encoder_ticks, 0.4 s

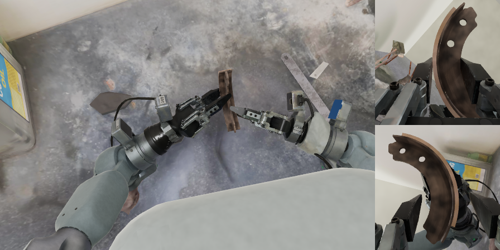R joints -69 57 3 62 74 -21 -72, 350 -118 224, 47 87 14, 29 -1 -96, 58. L joints 50 -80 14 -40 -68 -17 78, 381 -107 244, 30 -88 37, -77 1 64, 31. Camera 86 32 1212, 24 -5 -97, -20 -98 0
1264,2699,2086,2748,2895,1809,1230,58,2620,1135,2208,1593,1280,1850,2936,31

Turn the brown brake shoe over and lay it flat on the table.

1271,2696,2076,2746,2897,1809,1226,0,2620,1135,2208,1593,1280,1850,2935,0
